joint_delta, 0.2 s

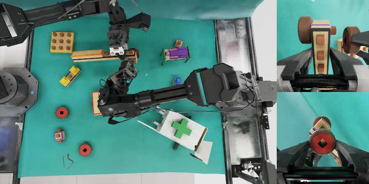R joints 9 42 -28 -48 104 -126, 72 2 152, 77 -28 -57, -34 57 -74, 51. L joints 29 28 -11 -30 79 38, 135 14 129, -47 -17 -87, -88 8 46, 31. Camera -145 -12 826, 18 -5 -98, 0 -100 5

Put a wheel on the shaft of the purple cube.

R500500500500500500459 L500500500500500500469
